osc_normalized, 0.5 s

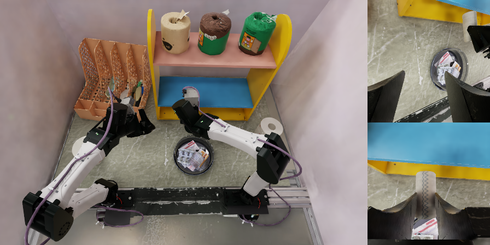R 343 -39 175, 85 3 -52, 5 -100 3, 29. L 257 145 195, 67 -45 -59, -11 -85 51, 69. Camera -175 24 944, 52 -5 -85, -2 -100 4

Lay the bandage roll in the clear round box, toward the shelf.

[-0.182, -0.082, -0.080, -0.073, 0.093, 0.573, 0.42, 0.000, 0.000, 0.000, 0.000, 0.000, 0.000, -0.49]
